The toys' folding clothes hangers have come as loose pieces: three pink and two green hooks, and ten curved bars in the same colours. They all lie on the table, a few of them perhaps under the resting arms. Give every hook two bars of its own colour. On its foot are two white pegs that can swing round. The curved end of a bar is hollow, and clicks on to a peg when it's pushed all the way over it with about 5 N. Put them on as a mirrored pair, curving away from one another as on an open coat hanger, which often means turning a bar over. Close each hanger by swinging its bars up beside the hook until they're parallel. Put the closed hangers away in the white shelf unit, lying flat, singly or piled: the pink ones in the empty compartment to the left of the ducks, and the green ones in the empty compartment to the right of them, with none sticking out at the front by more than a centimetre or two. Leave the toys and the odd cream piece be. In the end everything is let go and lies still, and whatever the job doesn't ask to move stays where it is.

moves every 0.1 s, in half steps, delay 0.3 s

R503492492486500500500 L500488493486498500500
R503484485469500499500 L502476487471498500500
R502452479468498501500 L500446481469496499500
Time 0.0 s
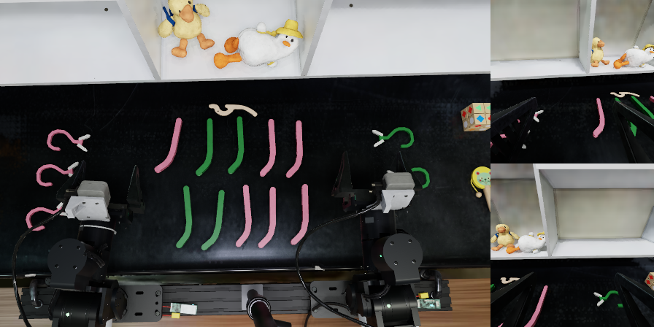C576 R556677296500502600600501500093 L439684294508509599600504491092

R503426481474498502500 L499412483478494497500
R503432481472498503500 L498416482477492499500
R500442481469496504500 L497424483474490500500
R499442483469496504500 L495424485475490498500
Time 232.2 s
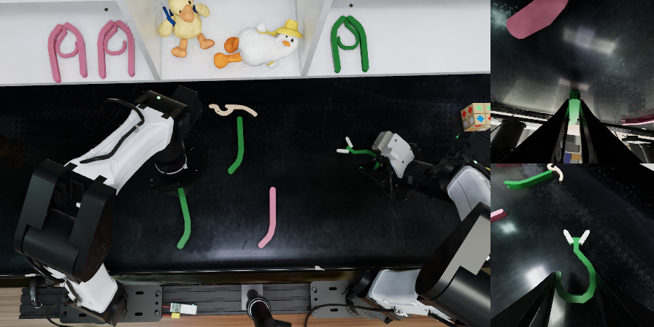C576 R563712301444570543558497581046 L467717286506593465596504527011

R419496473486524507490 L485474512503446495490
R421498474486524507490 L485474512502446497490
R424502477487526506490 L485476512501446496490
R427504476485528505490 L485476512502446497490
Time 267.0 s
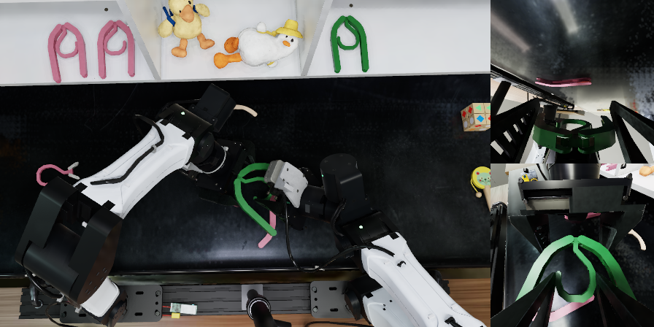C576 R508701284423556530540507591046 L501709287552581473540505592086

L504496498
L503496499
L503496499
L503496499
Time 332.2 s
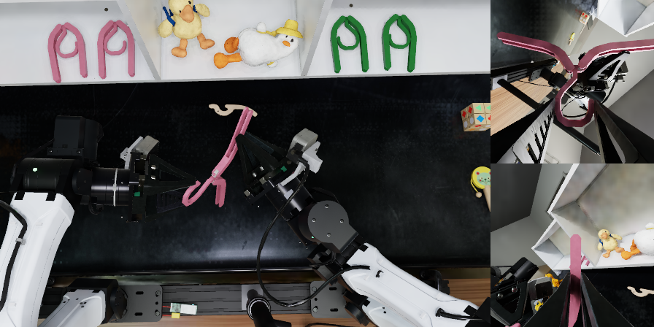C576 R497660298437488577556562555011 L479667278597524500521415548046

R451520444494462498490 L502484511512502493490
R462516456494470498490 L502488508509502494490
R470516466496478499490 L500492507507500497490
R470514466496478499490 L500492507507500497490
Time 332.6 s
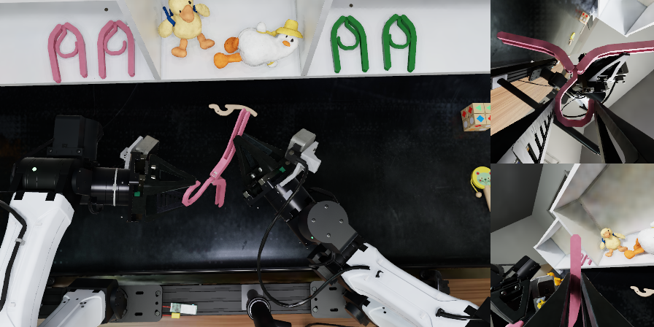C576 R497660298437488576555562555011 L479666278597525500522415548046

R477514473496484499490 L501496506507500497490
R483512479496488499490 L499498504504500498490
R486512481496490499490 L501500503
R488510485497494501490 L499502502503500499490
R492510490497496501490 L499504502502500501490
R497510493498500499490 L498504499
R501508498498502499490 L498506499499500502490
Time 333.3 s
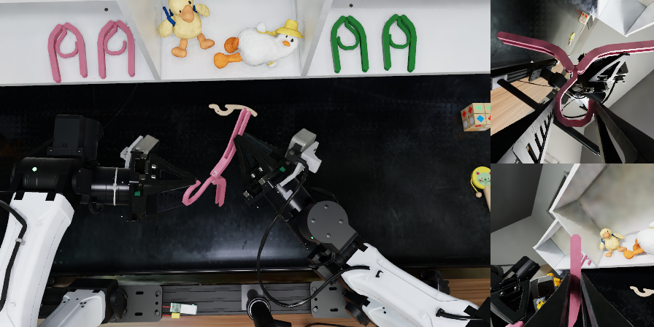C576 R497660298437488577555563555011 L479666278597525500522415548046

R501508498 L498506499
R501508498 L498506499
R501508498 L498506499
R501508498 L498506499
R501508498 L498506499
R501508498 L498506499
R501508498 L498506499
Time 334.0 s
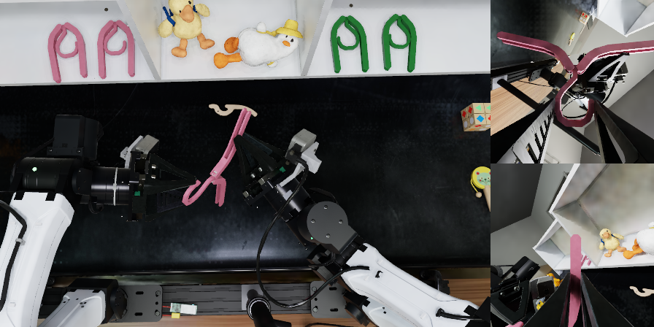C576 R497660298438488577556563555011 L479666278597525500522415548046

R501508498 L500506500
R503508499 L500506500
R503508499 L500506500
R503508499 L500506500
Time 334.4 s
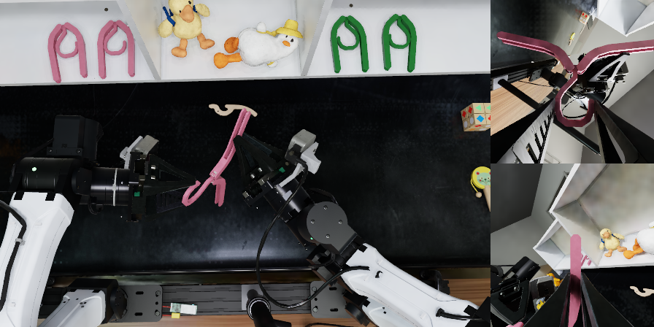C576 R497660298438488577556563555011 L479666278597525500522415547046

R503508499 L500506500
R503508499 L500504500
R503508499 L500504500
R503506499 L500504500
R503506499 L500504500
R503506499 L500504500
R502506501 L500504500
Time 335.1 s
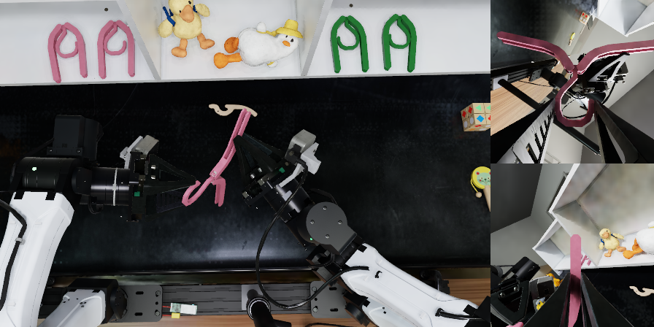C576 R497660298438488577556563554011 L479667278597525500522415547046

R500506500
R500504500
hold
hold
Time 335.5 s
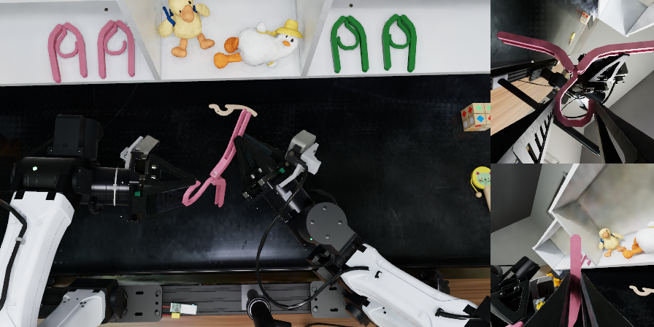C576 R497660298438488577556563554011 L479667278597525500522415548046

hold
R507504493500502500540
R513504484500500500540
R525502476500502500540
R540494476502508501538 L501498496
R542504484503496499529 L493508500513508502490
R541514496503484495511 L484520502527516503490
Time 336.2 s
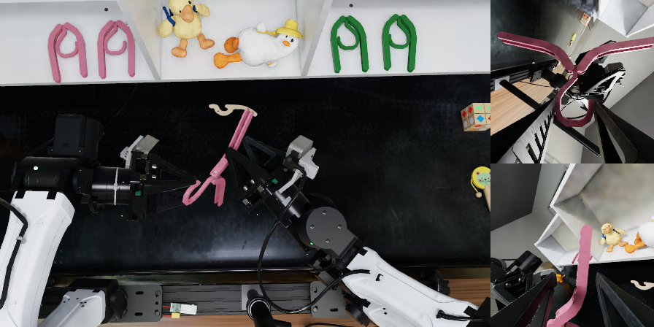C576 R496662294435490575554563556053 L479667278597526500523415548046

R537528505502474489500 L481526511547524505490
R529530500503462488500 L476520522570526506490
R520530494503456488500 L475518524578528506490
R514530490503450488500 L474520521578530506490
